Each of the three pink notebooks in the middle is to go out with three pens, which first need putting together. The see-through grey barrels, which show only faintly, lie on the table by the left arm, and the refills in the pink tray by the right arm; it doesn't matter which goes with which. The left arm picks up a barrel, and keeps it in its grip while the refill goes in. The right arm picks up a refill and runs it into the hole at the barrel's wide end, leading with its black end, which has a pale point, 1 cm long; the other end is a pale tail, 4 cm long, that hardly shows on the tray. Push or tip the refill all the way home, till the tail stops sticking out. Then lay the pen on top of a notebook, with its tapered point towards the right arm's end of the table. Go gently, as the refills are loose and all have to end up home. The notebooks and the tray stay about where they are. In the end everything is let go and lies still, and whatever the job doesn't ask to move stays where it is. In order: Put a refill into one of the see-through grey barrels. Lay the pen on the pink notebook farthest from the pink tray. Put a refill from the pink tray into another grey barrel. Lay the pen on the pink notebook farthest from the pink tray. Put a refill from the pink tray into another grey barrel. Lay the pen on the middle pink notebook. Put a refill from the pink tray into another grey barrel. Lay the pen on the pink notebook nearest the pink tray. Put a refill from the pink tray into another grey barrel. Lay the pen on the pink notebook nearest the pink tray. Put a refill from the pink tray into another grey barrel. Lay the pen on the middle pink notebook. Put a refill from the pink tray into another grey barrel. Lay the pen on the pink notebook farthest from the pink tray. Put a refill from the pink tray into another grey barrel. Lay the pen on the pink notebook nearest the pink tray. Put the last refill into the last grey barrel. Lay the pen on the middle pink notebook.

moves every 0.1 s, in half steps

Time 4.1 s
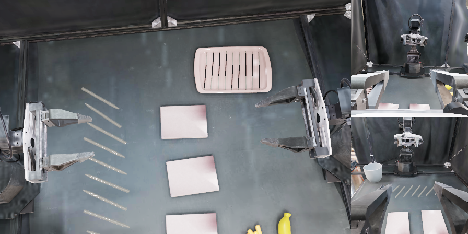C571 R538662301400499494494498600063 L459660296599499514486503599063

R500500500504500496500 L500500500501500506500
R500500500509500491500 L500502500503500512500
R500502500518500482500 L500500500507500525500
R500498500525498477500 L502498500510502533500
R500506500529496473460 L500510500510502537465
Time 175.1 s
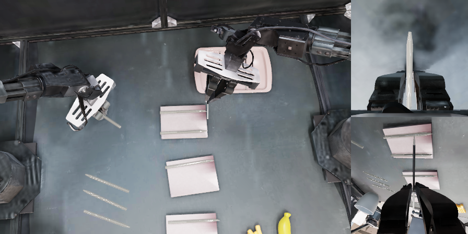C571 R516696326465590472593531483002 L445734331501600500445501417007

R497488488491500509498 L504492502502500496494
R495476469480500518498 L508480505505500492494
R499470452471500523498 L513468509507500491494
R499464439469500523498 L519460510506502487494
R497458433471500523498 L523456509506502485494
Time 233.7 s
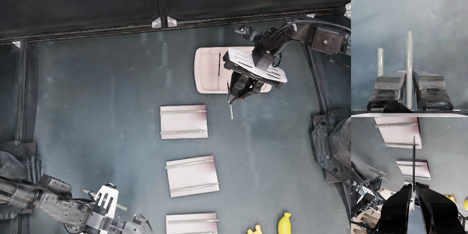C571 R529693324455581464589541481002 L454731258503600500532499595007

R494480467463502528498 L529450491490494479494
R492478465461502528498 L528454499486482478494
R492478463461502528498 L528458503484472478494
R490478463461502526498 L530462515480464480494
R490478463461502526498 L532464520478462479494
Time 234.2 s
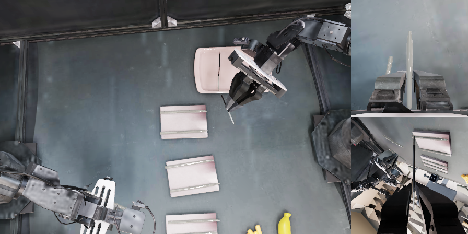C571 R526685316439557445578554469002 L459724260517598491517506598007

R490480463468502519498 L533466526476460481494
R490482465474502513498 L533464526476460483494
R490482465485502506498 L533464526473460485494
R490482461492500501498 L533464526473460485494
R492480459 L535464526473462485494
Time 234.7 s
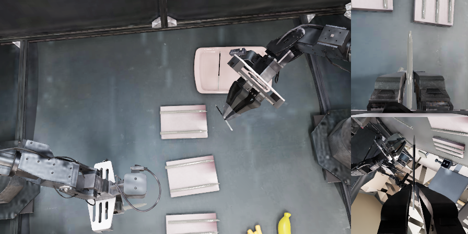C571 R524680309434545439574555461002 L466717266531593481488524596007

R490478461 L535464526473464485494
R488476462 L535464528471464487494
R488474464 L535462528469464489494
R486472464 L535462528469464489494
R486472466 L535460528469464489494
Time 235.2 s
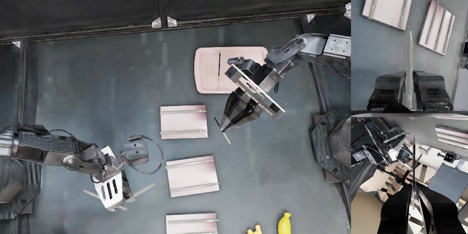C571 R521674301435544439574554460002 L473712272543586471466545582007

R486474464 L537460528469466489494
R486474466 L539460528467466490494
R486474466 L539458528465468490494
R486474466 L541458529465470490494
R486474466 L543458529465470492494
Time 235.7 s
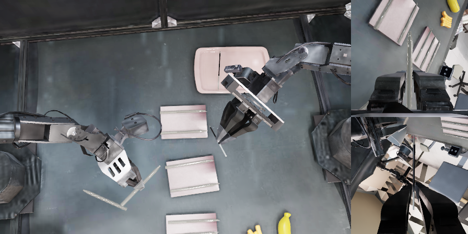C571 R519668293435544439574554460002 L479706278554575462450565557007

R486474464 L543456529464470494494
R486474464 L543458529464472494494
R486474464 L541458531462472494494
R486474466 L541458533464472498494
R486474466 L541458533466472502494
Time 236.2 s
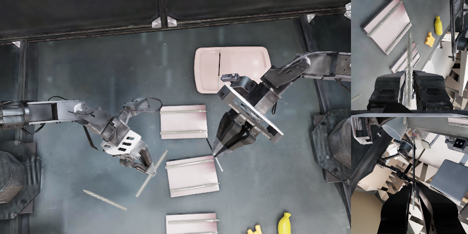C571 R516662285435544438574554460002 L486700285563563455441577525007

R486474466 L541458531469472509494
R486474466 L539458530470472513494
R486474466 L539458530472474515494
R486474466 L539458532474474515494
R486474466 L538458534474474515494
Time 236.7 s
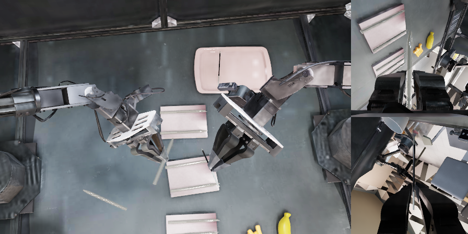C571 R513656278435544438574554460002 L493693291564561454428569492007

R484476466 L537458532474474515494
R483480468 L536458534474474515494
R483482470 L537458532474474515494
R484492480 L537458532474474515494
R485498488 L533460528476476513494
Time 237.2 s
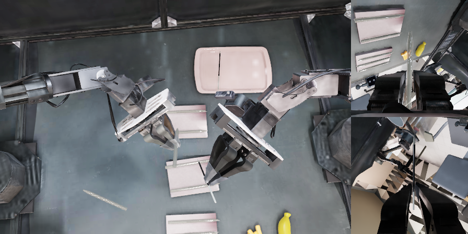C571 R511651271435544438574555460002 L500688297564561454423552462007

R487504494 L524466521483482508494
R487512505 L520470516485482506494
R489518511 L519472514483482508494
R491520513 L517472514485486504494
R490522517 L513476509492490501494
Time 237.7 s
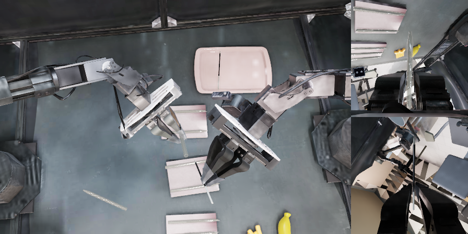C571 R510651271434543438573555461002 L502686300565561454425539447007

R492528517 L511478507496494500494
R494532519 L509478505496494500494
R494528515 L508478503
R494526513 L508480503
R495524511 L508480503
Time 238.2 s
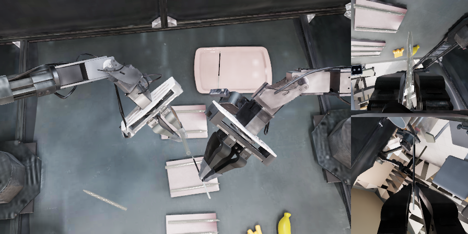C571 R509652273434543438573556461002 L503685301564561454426536444007

R497524510 L508480503
R497522508 L506480503
R497518508 L504484500
R497518506 L504488500
R497518506 L502488500
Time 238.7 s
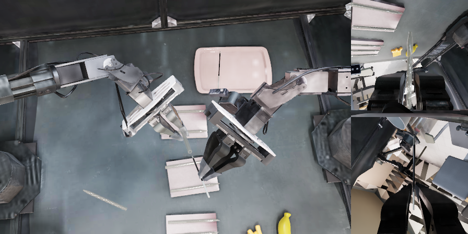C571 R509654274434543438574555461002 L504684301565560454426537444007

R497516506 L500492498
R500510504 L500492498
R500504502 L500496498
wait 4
R500500500
R500502502
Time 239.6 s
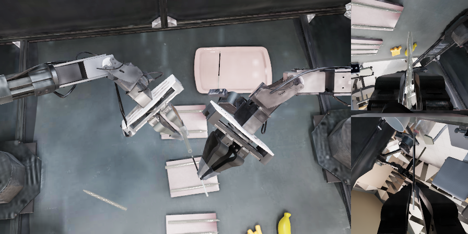C571 R509655274435544438574555461002 L504683301566560455427538444007

R500506504
R497512510
R499514510
R499514512
R499510508
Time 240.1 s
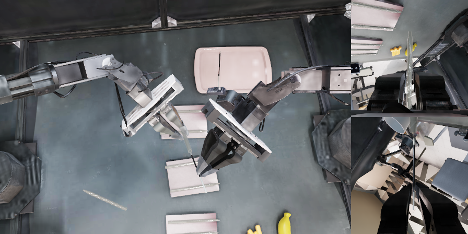C571 R508657276435544439574555461002 L504683301566560455427538444007

R499508506
R500504502
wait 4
R500502502
hold
R499502506
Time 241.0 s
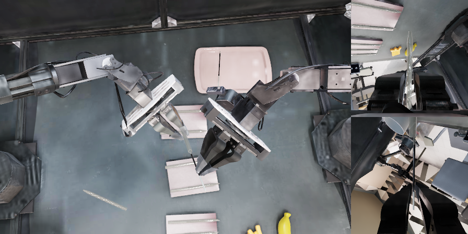C571 R508658277435544438574554461002 L504683301566560455427538443007

R499502506
R499504508
R499504506
R499506506
R500506504
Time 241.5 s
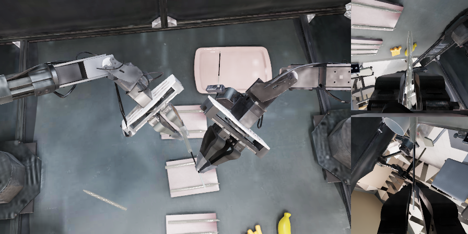C571 R508659278435544438574555461002 L504683301566560455427538443007

R498506504
R497504506
R497504506
R500502504
hold
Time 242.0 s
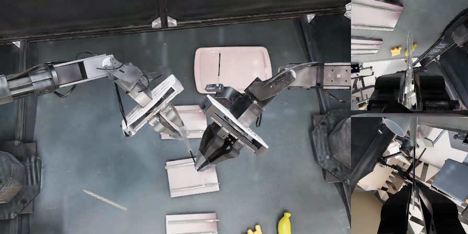C571 R508660279435544438574554461002 L504683301566560455427538443007

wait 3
R500504504
R499508506
R496514514
R494520519
R493524523
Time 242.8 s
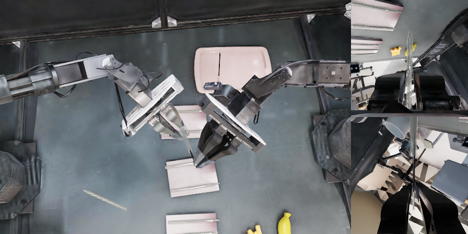C571 R507662281435544438574555461002 L504683301566560455427538443007

R493524525
R495524524
R493524523
R496518516
R497510512
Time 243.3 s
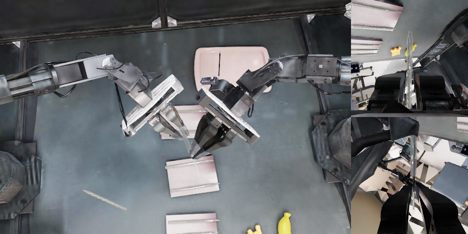C571 R506667286435544439574555461002 L504683301566560455427538443007

R499504506500500500514
R500502502500500500508
hold
hold
hold
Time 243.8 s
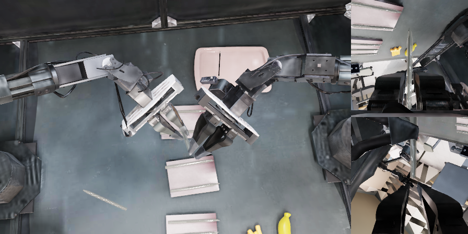C571 R506668287435544439574555461009 L504683301566560455427538443007

hold
hold
R506494505
R511492511
R516488516
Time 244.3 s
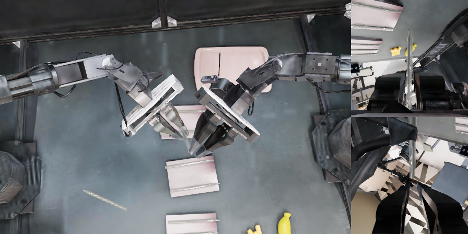C571 R506668288435544438574554461009 L504683301566560455427538443007

R518484518
R517484514
R515484512
R515486510
R513486511
